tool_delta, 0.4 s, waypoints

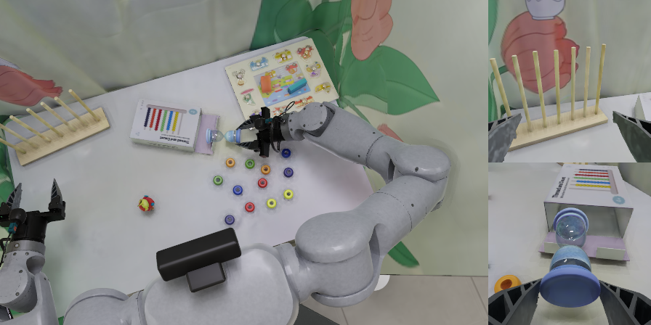R -12 1137 376, -84 55 4, 5 1 100, 43. L -488 977 199, -13 31 94, 99 0 14, 78. Camera 1195, 0 97 25, 100 0 0

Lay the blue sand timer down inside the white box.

R509501541499496500457 L500500500
